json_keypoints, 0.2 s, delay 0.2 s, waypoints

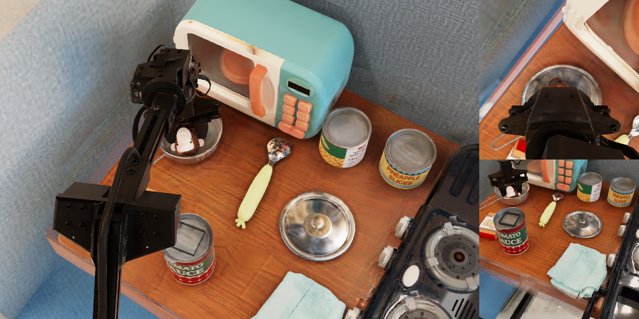R 401 200 18, 2 0 -100, 69 -73 1, 28. Camera 29 -142 857, 39 27 -88, 56 -83 0
{"arm": {"points": [398.0, 199.8, 138.2, 384.2, 217.1, 17.8, 417.1, 182.5, 18.5]}}

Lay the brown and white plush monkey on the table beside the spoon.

{"arm": {"points": [401.2, 201.1, 146.2, 397.2, 209.4, 26.1, 410.8, 194.7, 26.3]}}
